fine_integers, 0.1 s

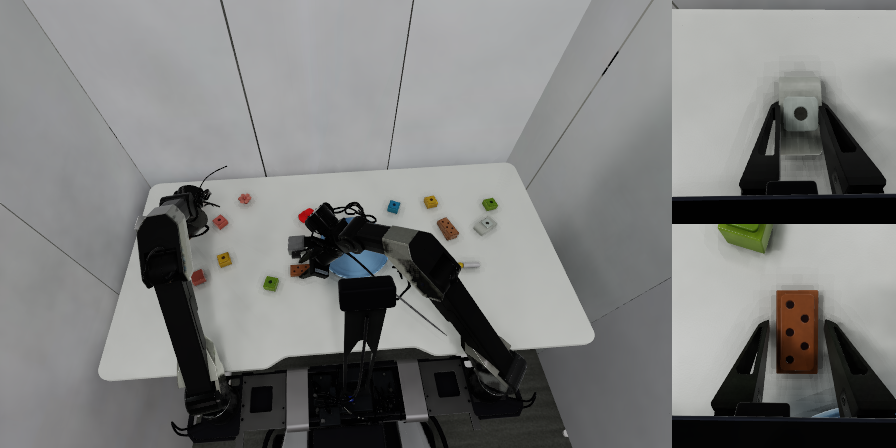R 298 114 16, 0 64 -77, 100 0 0, 45. L 383 502 19, -1 70 -71, 100 1 0, 31. Camera -151 44 878, 56 -3 -83, -7 -100 -1
29810,11434,1606,-18202,-18168,-6617,4534,38330,50164,1911,-17552,-17711,-7221,3126

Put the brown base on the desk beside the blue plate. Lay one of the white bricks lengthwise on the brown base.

29759,10841,2841,-18240,-18158,-6597,4594,38308,49979,3703,-18225,-17239,-6908,1801
